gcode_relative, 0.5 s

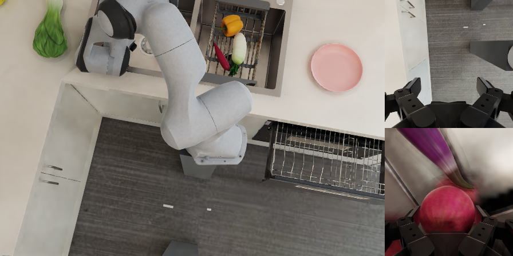R 433 -533 34, 23 3 -97, -86 48 -19, 77. L 334 242 534, 1 -1 -100, -100 2 -1, 85. Camera -6 -7 1498, 4 -21 -98, -98 -18 0

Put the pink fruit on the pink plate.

T1 G91 G1 X-6.0 Y-6.0 Z39.6 A0.0 B0.0 C0.0 S37.5
